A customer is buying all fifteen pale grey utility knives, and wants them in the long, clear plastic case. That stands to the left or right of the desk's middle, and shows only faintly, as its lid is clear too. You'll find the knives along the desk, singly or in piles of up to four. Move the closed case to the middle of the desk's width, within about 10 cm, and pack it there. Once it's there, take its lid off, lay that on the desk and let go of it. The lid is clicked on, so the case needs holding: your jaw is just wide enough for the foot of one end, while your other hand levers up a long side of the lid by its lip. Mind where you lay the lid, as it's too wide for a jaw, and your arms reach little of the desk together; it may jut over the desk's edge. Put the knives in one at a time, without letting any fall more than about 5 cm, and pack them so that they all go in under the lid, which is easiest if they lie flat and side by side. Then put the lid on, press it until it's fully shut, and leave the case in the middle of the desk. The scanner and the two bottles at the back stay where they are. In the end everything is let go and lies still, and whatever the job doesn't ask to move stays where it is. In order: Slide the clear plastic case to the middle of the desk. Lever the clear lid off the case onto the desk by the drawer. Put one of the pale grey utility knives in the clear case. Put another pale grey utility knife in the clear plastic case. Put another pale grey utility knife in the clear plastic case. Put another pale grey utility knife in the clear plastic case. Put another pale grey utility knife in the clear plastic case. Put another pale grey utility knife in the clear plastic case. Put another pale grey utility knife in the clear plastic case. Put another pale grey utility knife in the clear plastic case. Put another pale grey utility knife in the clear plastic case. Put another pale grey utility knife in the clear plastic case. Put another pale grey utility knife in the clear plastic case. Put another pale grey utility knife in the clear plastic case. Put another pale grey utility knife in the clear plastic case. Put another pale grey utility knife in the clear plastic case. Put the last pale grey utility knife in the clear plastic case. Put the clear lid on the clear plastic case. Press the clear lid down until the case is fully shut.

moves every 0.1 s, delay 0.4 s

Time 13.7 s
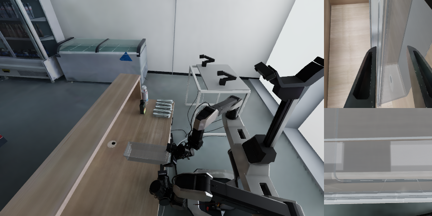C539 R507716381419557512515500599103 L503701361491516598502599484023

L498499512
L499499510
L500500509
L499501509
L499500509
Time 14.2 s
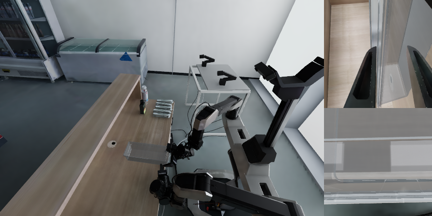C539 R507716381419557512515500599103 L502701362490516598501599484023

L501500507
L500500505
L499501506
L499501508
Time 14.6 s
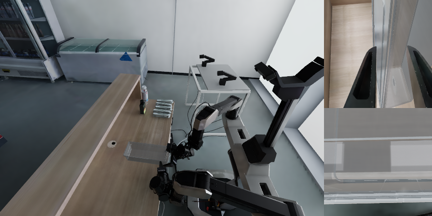C539 R507716381419557512515500599103 L502700366490515598501599485023

L500500508
L500500505500501500495
L500500502500501500495
L501500501500501500494
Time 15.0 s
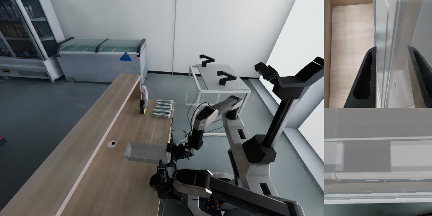C539 R507716381419557512515500599103 L501700368490515598501599485023

L501500501501501500494
L501499501501501500494
L501499501500501501495
L501499501500501501495
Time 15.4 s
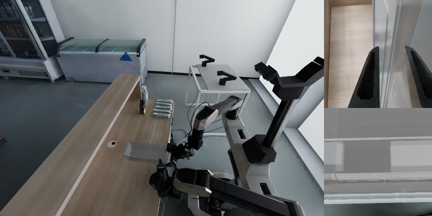C539 R507716382419557513515500599103 L501700369491516598502599484018

L501499501500500500495
L500499501500500500495
L500499501500500500495
L500499501500500500495
